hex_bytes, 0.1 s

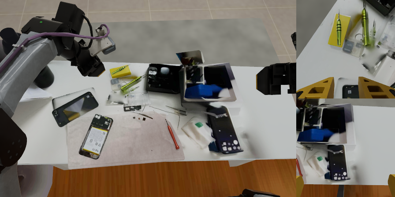R 335 411 252, -2 88 47, 100 0 5, 93. L -143 584 401, 36 90 24, 57 0 -82, 24. Camera 719, 4 90 44, 100 -4 0

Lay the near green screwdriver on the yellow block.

8008008008008008000007FD8047FB800800800BDF
